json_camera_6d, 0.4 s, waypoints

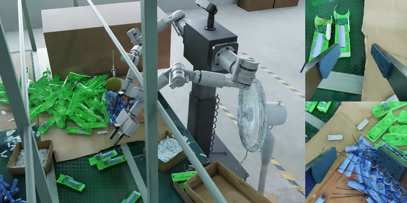R -208 43 2018, -33 94 7, -81 -32 49, 72. L -227 225 1842, -59 79 18, -46 -51 72, 54. Camera 1289, 0 -83 -56
{"right": {"position": [-0.208, 0.043, 2.018], "rotation": [-0.479, -0.108, -0.871, -0.813, -0.320, 0.487], "gripper": 0.072}, "left": {"position": [-0.227, 0.225, 1.842], "rotation": [-0.664, -0.337, -0.668, -0.464, -0.514, 0.721], "gripper": 0.054}}

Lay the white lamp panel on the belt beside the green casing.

{"right": {"position": [-0.208, 0.043, 2.018], "rotation": [-0.479, -0.108, -0.871, -0.813, -0.320, 0.487], "gripper": 0.072}, "left": {"position": [-0.239, 0.220, 1.863], "rotation": [-0.694, -0.411, -0.592, -0.306, -0.576, 0.758], "gripper": 0.053}}
